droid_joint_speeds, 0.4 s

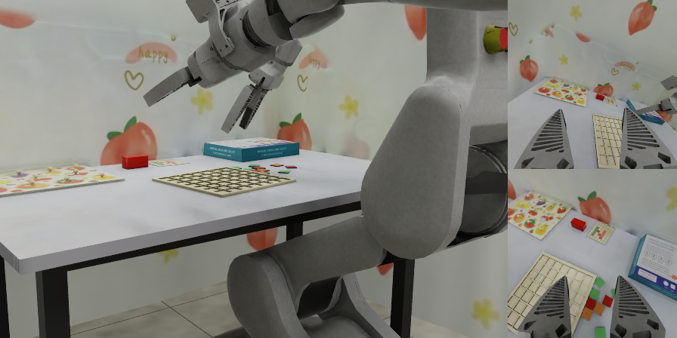R joints 33 -29 -139 -104 132 -19 -20, 590 -35 107, 41 28 -87, 54 -84 -1, 99. L joints 156 4 -13 -168 -37 25 9, 369 240 207, 94 -4 -34, 8 -94 34, 119. Camera -440 707 230, 78 -60 -18, -61 -79 1

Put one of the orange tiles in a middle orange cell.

[-0.09, 0.03, -0.03, 0.22, 0.40, -0.12, -0.21, 0.77, 0.00, 0.00, 0.00, 0.00, 0.00, 0.00, 0.00, 0.01]
